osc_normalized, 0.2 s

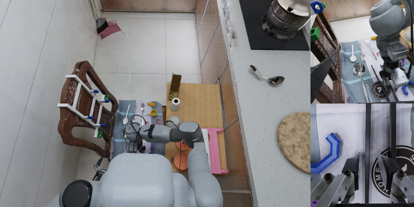R 254 75 21, -24 -7 -97, 1 100 -7, 27. L 180 195 330, 91 -19 -38, -20 -98 1, 100. Camera 28 -34 1420, 41 2 -91, 5 -100 1

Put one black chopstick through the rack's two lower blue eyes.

[0.000, -0.003, 0.000, 0.013, -0.002, -0.004, 1.00, 0.000, 0.000, 0.000, 0.000, 0.000, 0.000, -1.00]
